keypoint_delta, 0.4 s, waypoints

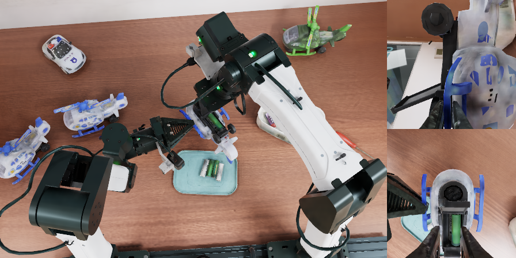R 36 659 302, -25 95 17, 80 11 59, 17. L -12 749 266, 93 2 36, -1 100 -2, 6. Camera 900, 0 95 32, 100 0 0

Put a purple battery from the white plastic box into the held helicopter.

R541490497513503506509502495 L502496493497499508498511508
